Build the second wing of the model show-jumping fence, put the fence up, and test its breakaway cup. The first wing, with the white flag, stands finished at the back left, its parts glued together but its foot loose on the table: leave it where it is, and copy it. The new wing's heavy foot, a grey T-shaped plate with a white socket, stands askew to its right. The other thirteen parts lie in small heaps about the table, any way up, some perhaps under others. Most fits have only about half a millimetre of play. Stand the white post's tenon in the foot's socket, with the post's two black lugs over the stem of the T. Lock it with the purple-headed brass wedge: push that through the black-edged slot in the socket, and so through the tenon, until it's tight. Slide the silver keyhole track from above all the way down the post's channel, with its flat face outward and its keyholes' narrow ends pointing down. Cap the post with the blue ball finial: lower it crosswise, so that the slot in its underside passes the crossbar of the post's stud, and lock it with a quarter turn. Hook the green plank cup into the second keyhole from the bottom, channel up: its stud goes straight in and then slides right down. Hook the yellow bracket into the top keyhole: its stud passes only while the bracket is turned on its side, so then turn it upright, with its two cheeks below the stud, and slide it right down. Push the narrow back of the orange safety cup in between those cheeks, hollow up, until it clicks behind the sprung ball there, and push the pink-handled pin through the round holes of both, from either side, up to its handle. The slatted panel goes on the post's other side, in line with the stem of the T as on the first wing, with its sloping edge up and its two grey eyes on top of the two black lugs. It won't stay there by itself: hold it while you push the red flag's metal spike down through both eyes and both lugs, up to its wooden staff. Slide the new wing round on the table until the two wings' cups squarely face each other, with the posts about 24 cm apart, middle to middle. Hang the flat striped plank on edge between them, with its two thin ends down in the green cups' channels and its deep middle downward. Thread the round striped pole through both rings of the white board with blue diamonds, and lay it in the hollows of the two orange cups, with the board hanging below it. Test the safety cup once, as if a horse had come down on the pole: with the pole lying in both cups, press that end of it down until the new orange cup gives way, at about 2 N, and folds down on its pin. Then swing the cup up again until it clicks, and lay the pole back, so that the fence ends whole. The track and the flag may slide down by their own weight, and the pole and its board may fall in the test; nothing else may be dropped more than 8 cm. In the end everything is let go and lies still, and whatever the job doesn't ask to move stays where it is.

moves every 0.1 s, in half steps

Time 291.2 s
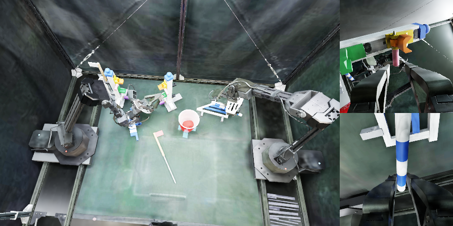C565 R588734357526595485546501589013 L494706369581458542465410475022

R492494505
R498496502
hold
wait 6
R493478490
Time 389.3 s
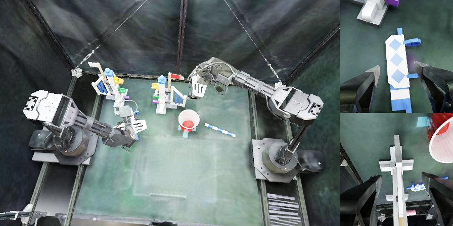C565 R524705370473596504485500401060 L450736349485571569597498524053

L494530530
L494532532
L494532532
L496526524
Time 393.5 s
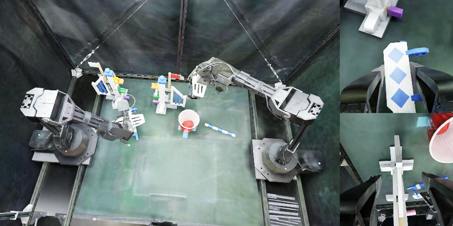C565 R524705370474596504485500401060 L448735356485571568597497525037

L510498495
L506498498
hold
hold
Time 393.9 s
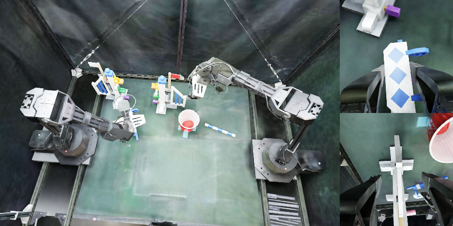C565 R524705370474596504485500401060 L449734355486571569597496524037

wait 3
L500476498
L502452498
L496452470500496496490
L488464443499494492490
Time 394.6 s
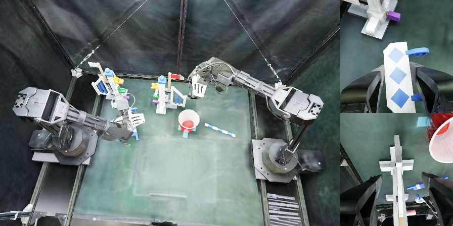C565 R524705370474596504485500401060 L449728352485571568597496525037

L486478439499494492490
L479492435499492492490
L467506432500488494490
L467510434500490496490
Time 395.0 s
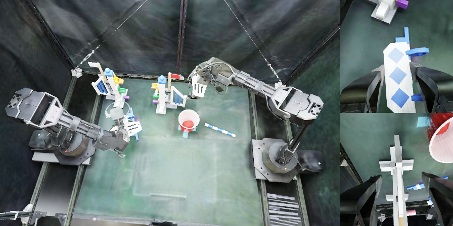C565 R524705370474596504485500401060 L446727340486573567595491529037

L459514435500492496490
L451516437502490496490
L452516441504492498490
L448526448504492498490
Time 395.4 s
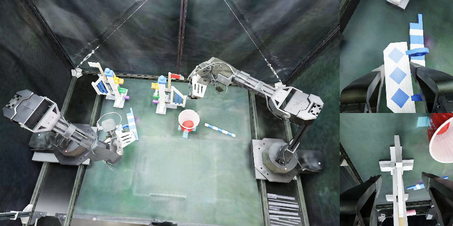C565 R524705370474596504485500401060 L440729329486573567593487534037

L444534452506490498490
L447538458506490500490
L460544477506494502490
L473546494
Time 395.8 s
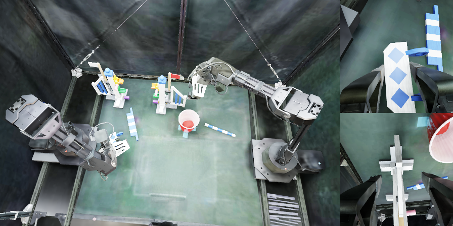C565 R524705370474596504485500401060 L434734321485572568591483537037

L480546503
L484534505
L486528507
L488526507
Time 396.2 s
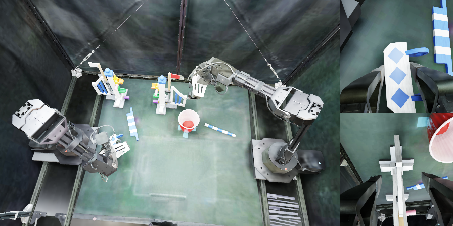C565 R524705370474596504485500401060 L433740321485572568591484538037

L490524507
L487520509
L487520509
L487520509
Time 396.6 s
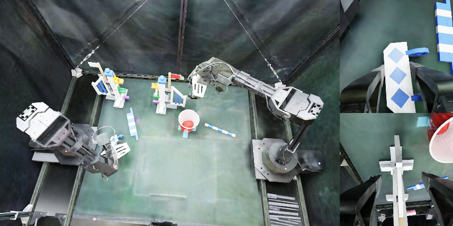C565 R524705370474596504485500401060 L433743321485572568591484538037

L489516509
L487512509
L489510509
L489508509
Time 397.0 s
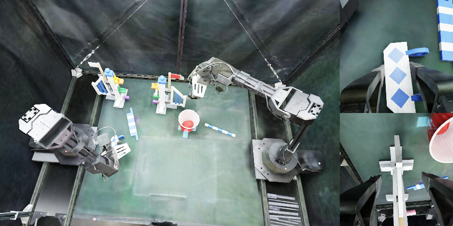C565 R524705370474596504485500401060 L433744321485572568591484537037

L489506509
L487504509
L487504509
L487504509
L490502507
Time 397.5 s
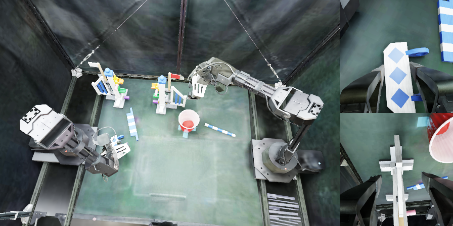C565 R524705370474596504485500401060 L433745322484571569591484537037

L492502505
L494502502
L494502502
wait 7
R496472502 L500500500500500500514
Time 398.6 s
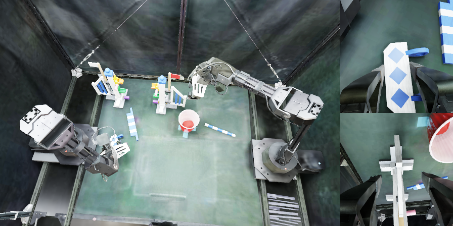C565 R524705370474596503485500401060 L432745322484570569591484537037

R492444507 L498502500500500500514
R491420509 L500498498498500500512
R491414511 L498498494
R491414509502498500500 L499496490
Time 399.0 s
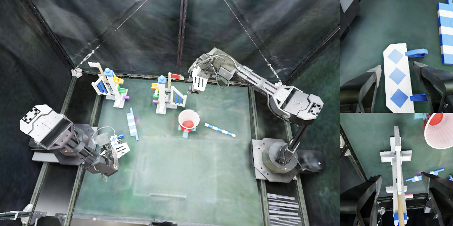C565 R523692370473596504486500401060 L432744322484570570591484537049

R495444508 L501496490
R496444506508492497500 L503490488
R494434504514484499500 L507482481
R492440501514482497500 L509480481
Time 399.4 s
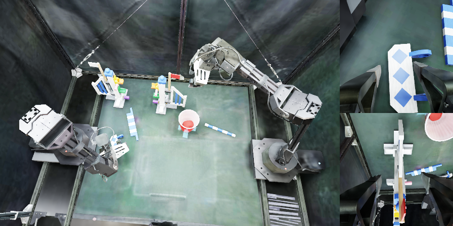C565 R523680372474596507491505401060 L431744321482570569591485539049

R488454499518476497500 L514476477
R481464493524468494500 L516474475
R476474496528464494500 L518472473
R474482496528462494500 L516470473
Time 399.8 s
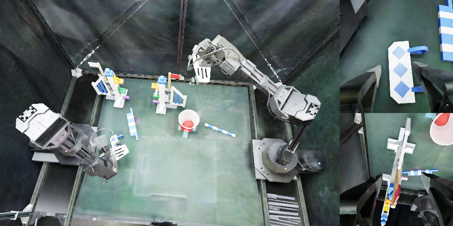C565 R521675371475596515510518402060 L431740319482570569591485539049

R472486496528462494500 L526452468494504498500
R474486498530464494500 L533434464492504499500
R472486498530462494500 L551436488482506503500
R474484496530462494500 L565450511474508506500
